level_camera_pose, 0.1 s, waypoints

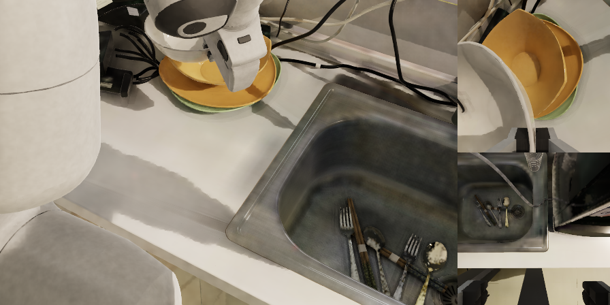R 451 379 259, 1 100 5, 86 1 -51, 78. L -25 576 766, -20 89 41, 42 46 -79, 5. Camera 733, 1 74 67, 100 -1 0
R613595315501600505586501449078 L494644441480589541542546421005

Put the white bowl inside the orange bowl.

L502649450487589544524546414000
